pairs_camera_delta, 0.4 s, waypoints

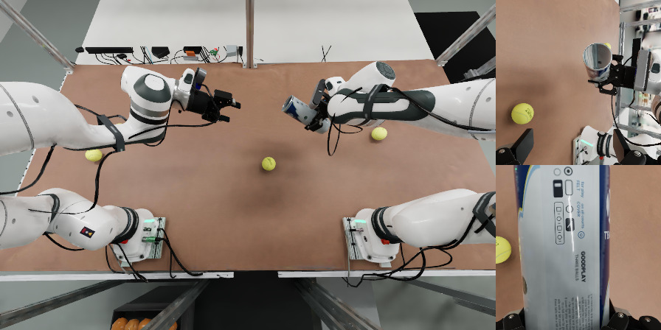R 275 -196 861, -32 20 93, 38 -87 32, 76. L -47 -190 709, 87 16 47, 50 -32 -80, 89. Camera 936, -1 -35 -94

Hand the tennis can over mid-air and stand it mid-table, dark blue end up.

R: position x=-52 y=+11 z=-21 rotation rx=+0.7 ry=-9.4 rz=-13.5 grip=-39 | L: position x=+56 y=+15 z=+16 rotation rx=+0.6 ry=+3.0 rz=-0.9
